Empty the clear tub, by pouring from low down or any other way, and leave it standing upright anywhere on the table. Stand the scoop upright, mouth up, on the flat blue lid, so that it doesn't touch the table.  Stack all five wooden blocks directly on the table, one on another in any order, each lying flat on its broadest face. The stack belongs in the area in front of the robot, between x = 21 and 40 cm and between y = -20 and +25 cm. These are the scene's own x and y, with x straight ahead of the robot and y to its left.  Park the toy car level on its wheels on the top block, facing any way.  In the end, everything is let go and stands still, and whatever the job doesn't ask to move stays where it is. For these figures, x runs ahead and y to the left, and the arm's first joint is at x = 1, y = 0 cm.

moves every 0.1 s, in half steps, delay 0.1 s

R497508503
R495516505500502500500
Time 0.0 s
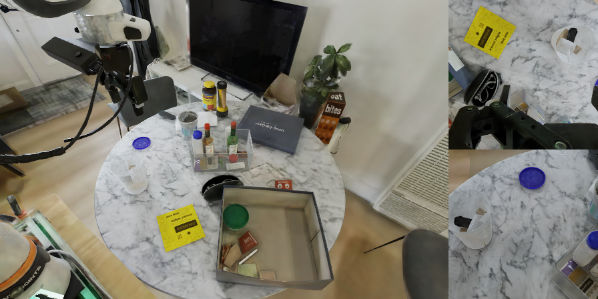C545 R438584366497600498419499559088e372498270

R484540512500508500500
R477562523500512500500
R463594538500518500495
R453618545499522502495
R444642554499528502482
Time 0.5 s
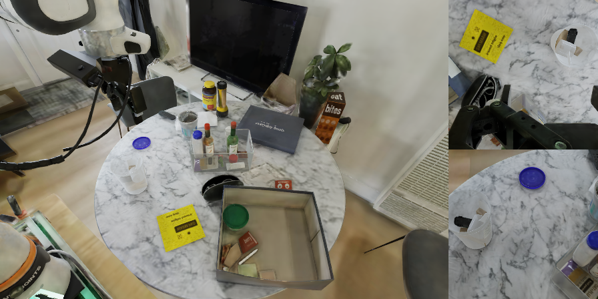C545 R435593368497600497422499562085e373498273

R439658558498530501486
R435666559497532503473
R434670561497534503484
R437662560499532504471
R441654559499532504480
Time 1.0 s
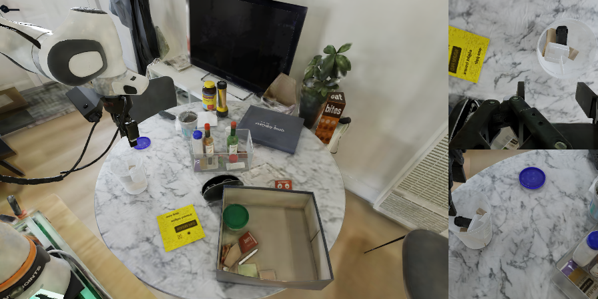C545 R423624378495600495435501576052e382496290

R449630553499528504474
R457610546499524504484
R469578539501518502476
R479554534501514502485
R488528528502510501493
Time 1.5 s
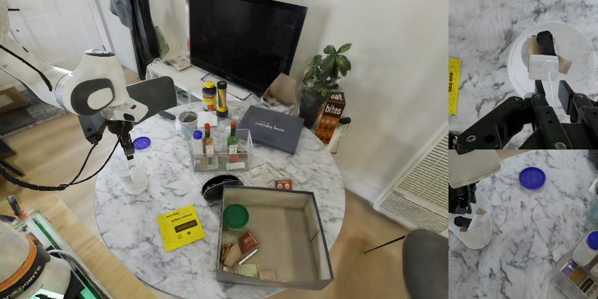C545 R416644383492600494445501583015e391497306

R496510522502506499500
R497502518
R498498516
R498498514
R498498514
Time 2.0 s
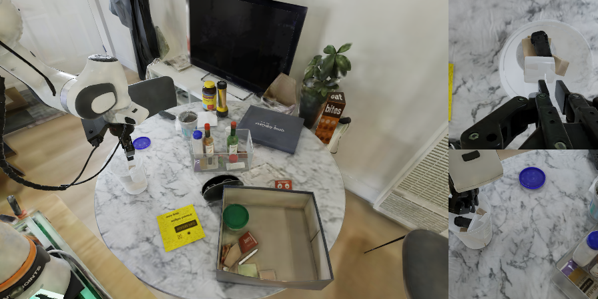C545 R415646385492600495447500585015e393498310

R499498510
R500500506
hold
hold
hold
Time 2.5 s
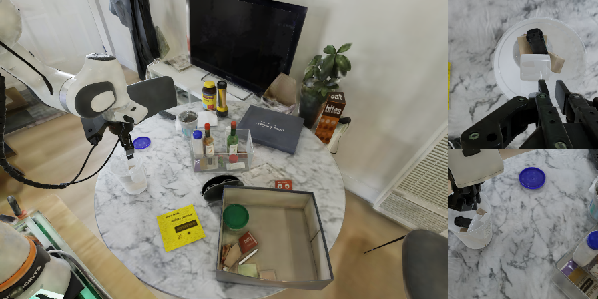C545 R415645386493600496447500585015e393498310

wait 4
R502502499
R502506499
R504518499
R506528500
R511542499498498501500
R513552497
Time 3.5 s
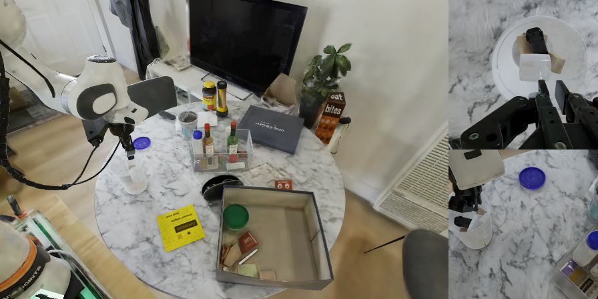C545 R415648386493600496447500585015e394499312

R517552498
R518550501
R518538501500500500500
R516526500
R515514500
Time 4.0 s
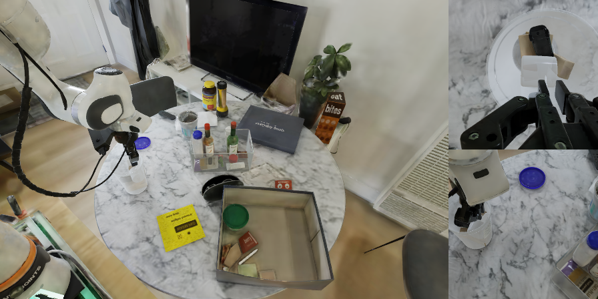C545 R416656386493600495445500584015e399501318

R513506499
R511502499
R511500497
R511500497
R511500497
R509500496500500500484
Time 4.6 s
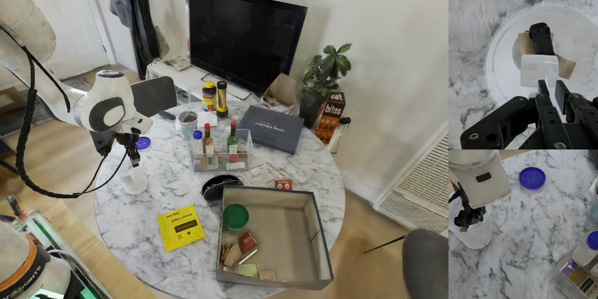C545 R416657386493600495445500584015e400502320

R507500498500500500484
R502500499500498500487
hold
hold
hold
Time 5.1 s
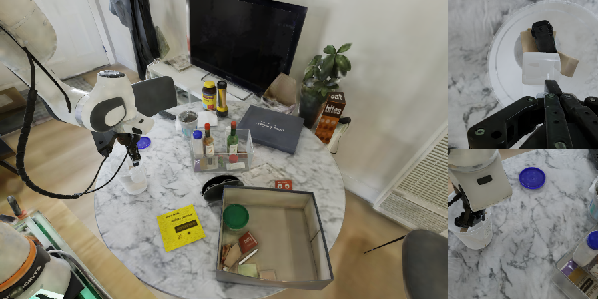C545 R418657386493600495446500584001e400502319

R498496499
R498492499
R495482497
R493470494
R489448493
R484428490
R479402484
R476386481
R474380483498496501498
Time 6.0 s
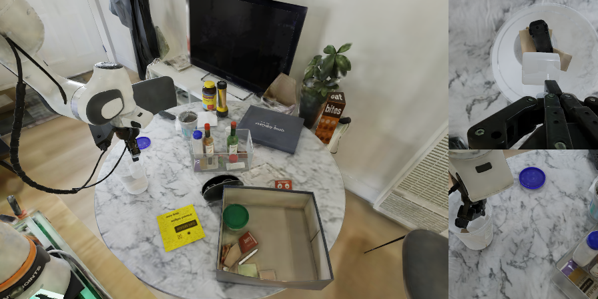C545 R418648387494600495445501584001e396499313

R471382486498492501498
R466398497496474499498
R463412509493460496498
R458436524489436493498
R461454537485416488498
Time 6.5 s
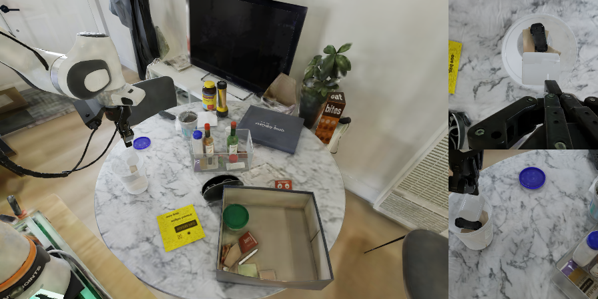C545 R416631388499600493432504573001e388496303

R460474551480392482498
R458486563477376479498
R455498575471364478498
R453504583464360478498
R457510586456358478498
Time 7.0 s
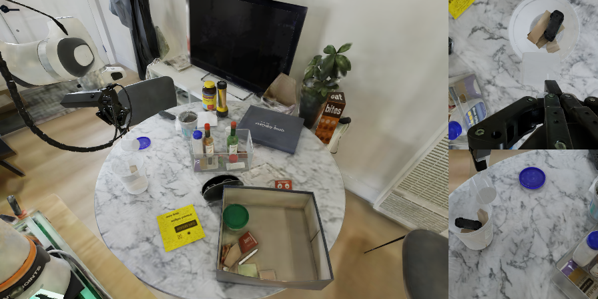C545 R410627400523597489403524504001e388498308

R458512588448358478498
R458516590439362480498
R457518592431366480498
R459522593421370477498
R458526595415372476498
